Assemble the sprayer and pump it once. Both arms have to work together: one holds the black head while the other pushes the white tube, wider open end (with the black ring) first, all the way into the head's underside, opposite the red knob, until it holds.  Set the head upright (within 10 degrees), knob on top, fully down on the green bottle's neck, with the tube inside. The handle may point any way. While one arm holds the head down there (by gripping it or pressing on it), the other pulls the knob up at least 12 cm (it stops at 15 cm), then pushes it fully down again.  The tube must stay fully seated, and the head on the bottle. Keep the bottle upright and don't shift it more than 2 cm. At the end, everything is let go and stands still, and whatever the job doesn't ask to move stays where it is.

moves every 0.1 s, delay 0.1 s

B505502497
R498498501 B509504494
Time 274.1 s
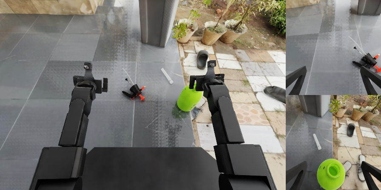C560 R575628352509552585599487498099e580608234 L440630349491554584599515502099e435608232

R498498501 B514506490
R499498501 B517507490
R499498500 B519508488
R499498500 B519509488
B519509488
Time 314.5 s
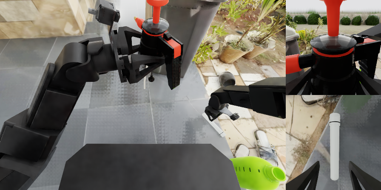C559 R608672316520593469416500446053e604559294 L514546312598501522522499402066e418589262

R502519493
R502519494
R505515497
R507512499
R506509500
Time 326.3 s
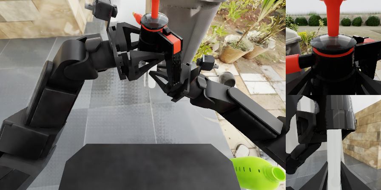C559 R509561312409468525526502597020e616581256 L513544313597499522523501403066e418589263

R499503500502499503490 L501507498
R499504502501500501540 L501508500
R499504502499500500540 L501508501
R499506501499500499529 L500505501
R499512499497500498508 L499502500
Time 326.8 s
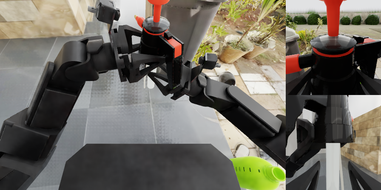C559 R509558312410463523525499597051e616581257 L514545312598501521521501402066e418589262

R498514499497500498500 L499502501
R498513499497500498500 L499502501
R498515499497500498500 L499502501
R505516497497500498500 L499502501
R511519496497500498500 L499502501
R520523494497500497500
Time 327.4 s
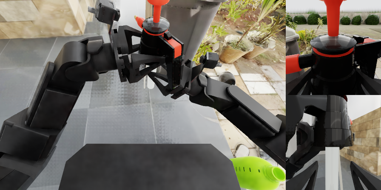C559 R510557312411461523526499597059e617580257 L514546312598501521521500402066e418589262

R527529492496500496500
R530533492495501494500
R530534494495502493500
R532536493493503491500 L507505500
R534538493492505488500 L513509500
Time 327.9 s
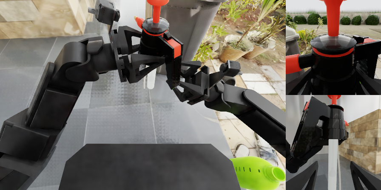C559 R521560309411461523525498597059e625575251 L514546312598501522522500402066e417589262

R535537492492505488500 L517511500
R534534490492504489500 L524512499499503499490
R534534491492504489500 L528514500
R534535490493504489500e518479475 L530516502
R535535490493504489500e516479477 L530515500500502499490
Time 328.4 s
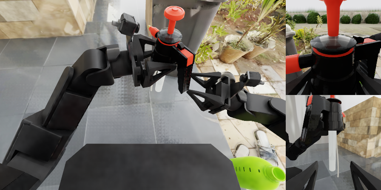C559 R537570307408477531532500595059e636564241 L521552313598502521521500402066e423592263

R536537491492505489500 L530516499500503500490
R536537491492504488500 L529516500
R537538491492504488500 L529516501499502499490
R539538491492505488500 L530516500499503499490
R539539490491505487500 L530517500
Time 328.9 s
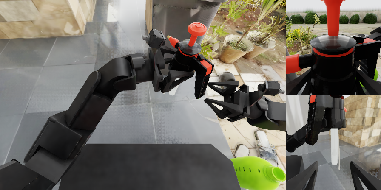C559 R553578303408491538539500592059e644551233 L536561314598502518518501402066e434595264

R539538490491505487500 L530516500
R540537490492505488500 L530515499500503499490
R540538489492505488500 L530516499499503499490
R541538489491505488500 L530516502
R541537488491504488500 L531514500499502500490
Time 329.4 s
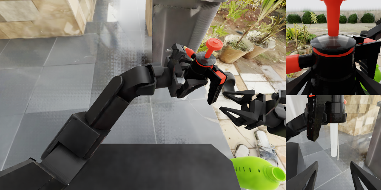C559 R569587301411506545546500589059e648539229 L549570314599502516516501401066e444597265

R539535489492504488500 L529512499
R529529490493504491500 L520508500
R525526489494503492500 L516505501501502500490
R524525489494502493500 L516504501
R526526489493502492500 L517502501
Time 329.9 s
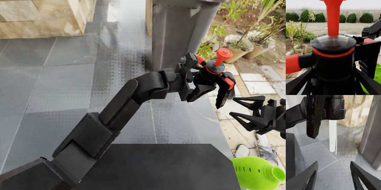C559 R580594299415517550550500587059e650532229 L558577314599503514514499401066e450598266

R523525490494502493500 L515499500
R520523489494502493500 L513499500
R518523489494502494500 L511498500e503495512
R517521488494501494500 L511497501e502494513
R517521489494501494500 L509498500502502500490
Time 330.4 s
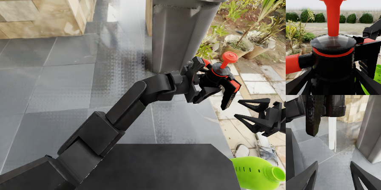C559 R585597299417522551552498585059e650529229 L563579314599503513513499401066e453597268

R517521488494501494500 L507499502
R517521489494501495500 L507500501
R513520489494501495500 L505498501
R512519490495501495500 L505495500e502497508
R509517488495500497500 L504494500
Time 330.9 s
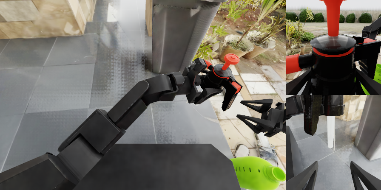C559 R588598299418524552553498585059e650528229 L565580314599503513513499401066e453597269

R509517488494500496500 L503494500
R510517489494501496500 L502494502
R509517489495500497500 L502494501
R508516489495500497500e500502497 L502494501
R509516491495501496500 L502494501
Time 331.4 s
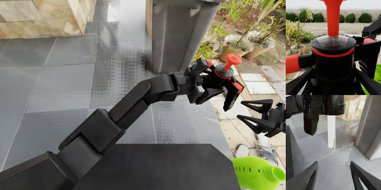C559 R589598299418524552553498585059e650528229 L566580314599503512512499401066e454596270

R509516490495501497500 L502494501
R507517489495500497500 L502494501
R507517490495500497500 L502495502
R507516490495500497500 L502496501
R508516491495501497500
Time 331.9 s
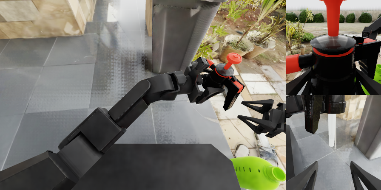C559 R589598298418525552553498585059e650528228 L566579314599503512512500401066e454596271

R508516491495501497500
R507516491495501497500
R507516490495501497500
R507516490495500498500
R507516490495500498500
R508516492496501497500
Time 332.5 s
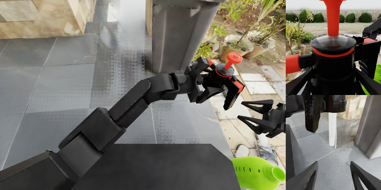C559 R589599298418526552553498585059e650528228 L566579314599503512512500401066e454596271

R508515492496501497500
R507515491495501497500
R507515491495501497500
R507515491496500498500
R508516490495500498500
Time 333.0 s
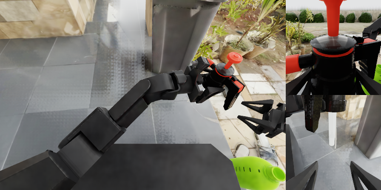C559 R589599298418526552553498585059e650528228 L566579315599503512512500401066e454596271

R507516491495501497500
R508516492496501497500
R507515491496500497500 B497498495
R507516491495501497500 B493494489
R507516491495501497500 B490491484
R507515490496500498500 B486488482
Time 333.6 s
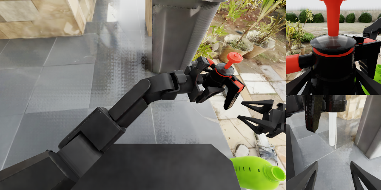C559 R590599298418526552553498585059e651528227 L566579314599503512512500401066e454596271

R507515490495500498500 B485487480
R507516491495501497500 B484486480
R507516492496501497500 B484486480
R507516490495500497500 B484486480
R507516491495501497500 B484486480
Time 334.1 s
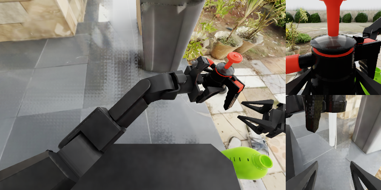C560 R586601295418525552553498585059e647530225 L562581311599503512512500401066e450598268

R507515491496501497500 B484486480
R507515490495500498500 B484486480
R507516490495500498500 B485486480
R507516491495501497500 B485486480
R508516492496501497500 B485487481
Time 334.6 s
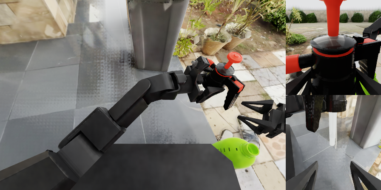C560 R582603292418526551553498585059e643532223 L558584309599503513513500401066e447600265

R507515491496501497500 B485487481
R507516491495501497500 B484487481
R506516490495500498500 B484486480
R507516490495500497500 B484486480
R507515491495501497500 B484486480
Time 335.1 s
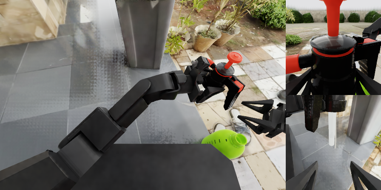C559 R588602297418525551552497585059e649531228 L564582313599503513513500401066e452599269

R507515491496501498500 B484486480
R507515490495500498500 B485486480
R507516490495500497500 B485486480
R507516491495501497500 B485486480
R507515491495501497500 B485486480
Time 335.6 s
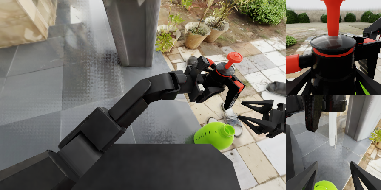C559 R587601296418525552553498585059e648530226 L563581312599503513513500401066e451598268

R507515491495500497500 B484486480
R507515491495500497500 B484486480
R507515492496501497500 B484486480
R507514491496501498500 B484486480
R507514491496500498500 B485486481
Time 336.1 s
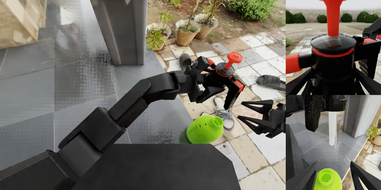C561 R585601293418526551552498585059e647530224 L562582309599503514514500401066e450598264

R507516490495500497500 B485486481
R507515491495501497500 B485486481
R507515491496501497500 B485486480
R507515491495500497500 B485486480
R507516490495500497500 B485486480
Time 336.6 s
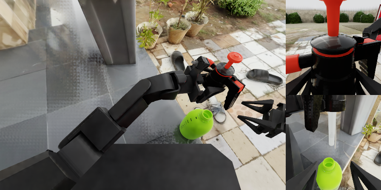C560 R586603290419526552553497585059e647532220 L563583307599503513513500401066e451600263

R507515491496501498500 B485486480
R507515491496501498500 B484486480
R507515490495500497500 B488489486
R506516490495500497500 B492493491
R507515491495500497500 B496496496
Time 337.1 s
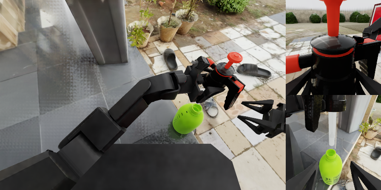C560 R587604295419525552553498585059e648533225 L564584311599503512512500401066e451601268

R507515491495501498500
R507515492496501498500
R507515491496500497500
R507516491495500497500
R507515491495501497500 L500505500
R507515492496501497500 L500509499
R507515491496500497500 L500513499500501501490
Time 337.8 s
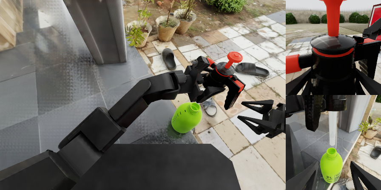C559 R582605295418526552553498585059e643534226 L559584312599501512512500401066e447601268

R507515491495500498500 L499515499
R507515491495501497500 L498516500
R507515492496501497500 L498511500
R507515491496500498500 L499512499
R507515491495500497500 L499513499e493499503
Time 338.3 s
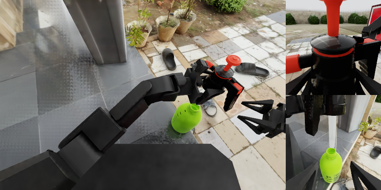C559 R582605296418526552553498585059e643534226 L560587311599501511511500401066e447601268

R507516491495501497500 L498515499e493499503
R507515492496501498500 L497516499
R507515491496500498500 L496510502
R507515491495501497500 L497507502
R507516492495501497500 L496506502
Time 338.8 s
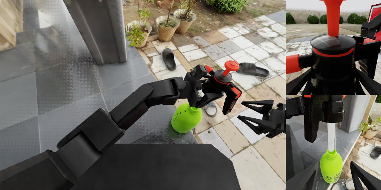C559 R582604295418525552553498585059e643534226 L560591310599501511511499401066e446601269

R507515491496500497500 L496506503
R507515491496501497500 L496506503
R507515491495500497500 L497506503
R507515490495500498500 L497506502
R507514491496501498500 L497505502
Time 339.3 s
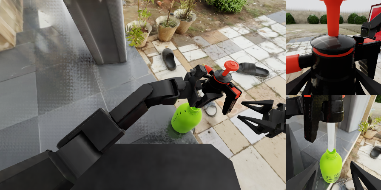C559 R582605295418526552553498585059e643534226 L560591310599501511511499401066e446601269

R507515492496501497500 L497505502
R507516491495500497500 L497505502
R507515491495500497500 L497505502
R507515492496501497500 L497505502
R507514492496501497500 L497505502
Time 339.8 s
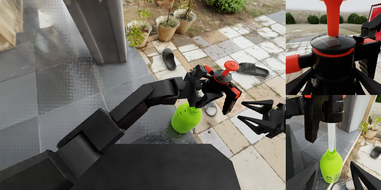C559 R582605295418526552553498585059e643534226 L560591310599501511511499401066e446601269

R507514491495500498500 L497505502
R507515490495500498500 L498503501
R508515492496501497500 L499502500
R508515492496501497500
R507515491495500497500 L499502501
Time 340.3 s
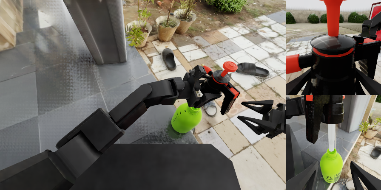C559 R582605295418526552553498585059e643534226 L559592310599502511511500401066e445601269

R507515491495500497500
R507515492496501497500
R507515492496501497500
R507514491496500498500
R507515491495500498500
R507515492495501497500
R508515492496501497500
R507515491496501497500
R507515492496501497500
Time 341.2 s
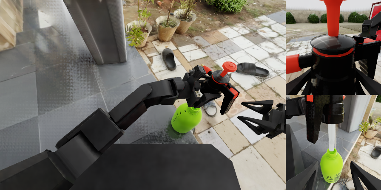C559 R582605295418526552553498585059e643534226 L559592310599502511511500401066e445601269

R507515490495500497500
R507516490495500497500
R507515491495500497500
R507515491495501498500 L500504501
R507514491496501498500 L500507501500500501490
R507515491496500497500 L499509501
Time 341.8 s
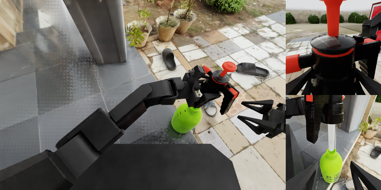C559 R582605295418526552553498585059e643534226 L559592311599502512512500401066e445601269

R507516490495500497500 L499509500500500502490
R507515491495501497500 L500509500
R507515491496501497500 L501509499
R507515490495500498500 L501509499
R507516490495500497500 L501509498
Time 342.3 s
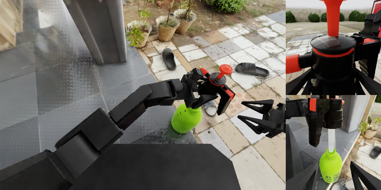C559 R582605296419526552553497585059e643534226 L559596312599504512512501401066e445601269

R507515491496500497500 L501509499
R507514491495500498500 L501510499e498498504
R507515491495501497500 L501508499e497498505
R508515493496501497500 L500509498
R507515491496500497500 L500504502
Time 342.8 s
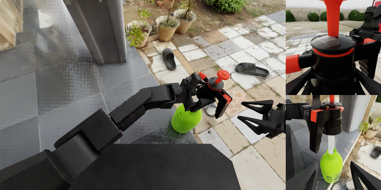C559 R582605295418526552553498585059e643534226 L559601310599504511511500401066e444601269

R507515491496501497500 L501506502
R507515492495501497500 L501507501
R507515490495500497500 L501507501
R507515491496500498500 L501507501
R507515491495500498500 L501508501
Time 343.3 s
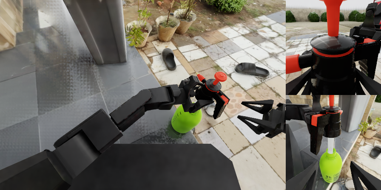C559 R582605296419526552553497585059e643534226 L559603311599504512512500401066e444601269

R507515491495501497500 L501508500
R508515492496501497500 L501507500
R507515491496500497500 L501507500
R507515491495501497500 L502508500
R507515491495501497500 L502508499
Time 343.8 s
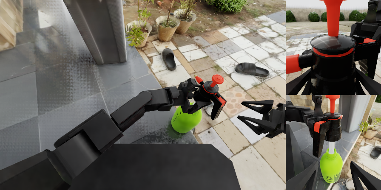C559 R582605295418525552553498585059e643534226 L559607311599504512512500401066e444601269

R507515491495500497500 L502508499
R508515491495500497500 L502506499
R508514492496501497500 L502507499
R507514492496501497500 L502507499
R507515491495500498500 L502508499
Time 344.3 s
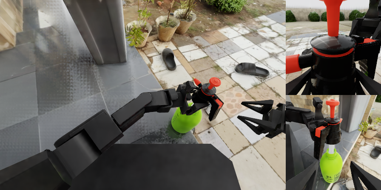C559 R582605295418526552553498585059e643534226 L558611311599504512512500401066e444601269

R507515491495500498500 L502508499
R507515492496501497500 L502507499
R508515492496501497500 L502508499
R507514491496500497500 L502507499
R507515491496500497500 L503507499
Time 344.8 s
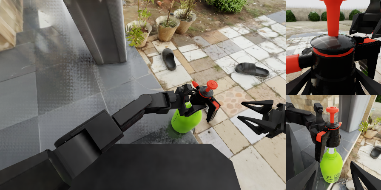C559 R582605295418526552553498585059e643534226 L558615311599504512512500401066e444601269

R507515491495500497500 L503507499e502498506
R507515491495501497500 L504507499e502498506
R507514492496501498500 L503506500
R507514491496500498500 L502504503
R507515491495500497500 L502505502
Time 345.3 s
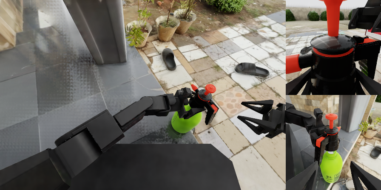C559 R582605295418526552553498585059e643534226 L558619310599504512512500401066e444600270

R507515492496501497500 L502505501
R507514492496501497500 L503504501
R507515491495500497500 L504504501
R507515491495500497500 L505505501
R508514492496501497500 L505505501
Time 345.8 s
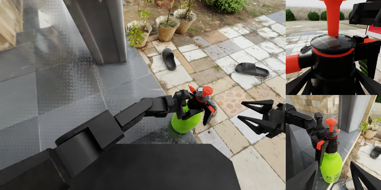C559 R582605295418525552553498585059e643534226 L558622311599505512512500401066e445600270

R507514492496501498500 L504504502
R507515491495500497500 L505504502
R507515491495500497500 L505504502
R507514491496501498500 L505505501
R507514492496501497500 L505504501
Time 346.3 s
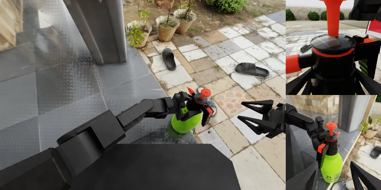C559 R582605295418526552553498585059e643534226 L558626311599504512512500401066e446600271

R507515491495500497500 L504506501
R507515491495500498500 L504508500
R508515492496501497500 L504507501
R507515492496501497500 L504506502
R507514491496500498500 L504505502
